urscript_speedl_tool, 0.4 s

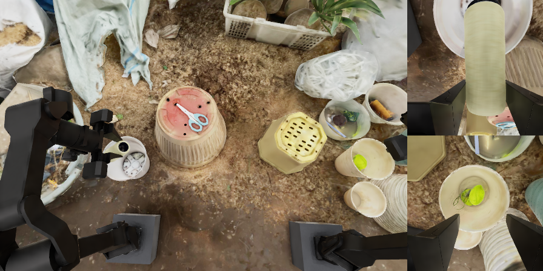R 581 575 157, 2 100 2, 96 -2 28, 53. L -246 578 151, 41 91 1, -6 2 100, 37. Camera 824, 0 95 32, 100 0 0

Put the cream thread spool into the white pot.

speedl(in_tool([0.000, 0.000, 0.000, 0.00, 0.00, 0.00]), a=5) # right
rq_move(97) # right
speedl(in_tool([0.067, 0.005, 0.121, 0.00, 0.00, 0.00]), a=5) # left
rq_move(255) # left
